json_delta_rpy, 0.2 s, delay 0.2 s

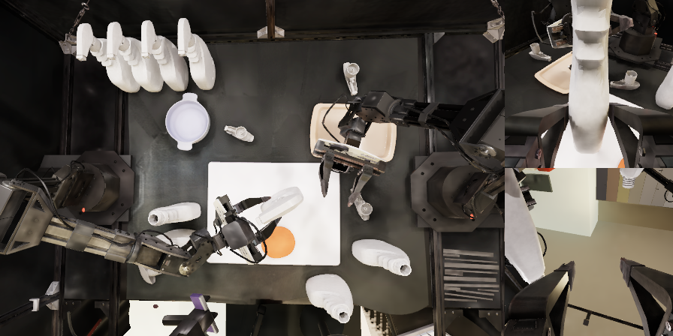R -12 -148 208, -91 31 26, -32 -95 1, 47. L -43 -13 166, 46 -79 -40, -86 -51 3, 38. Camera 2 -16 856, 7 7 -100, 1 -100 -7

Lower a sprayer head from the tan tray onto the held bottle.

{"right": {"position": {"x": 0.2, "y": 0.3, "z": 0.4}, "grip": 0.84}, "left": {"position": {"x": 25.2, "y": 3.2, "z": 2.2}, "rotation": {"roll": 0.0, "pitch": 0.0, "yaw": 3.6}, "grip": 0.00}}
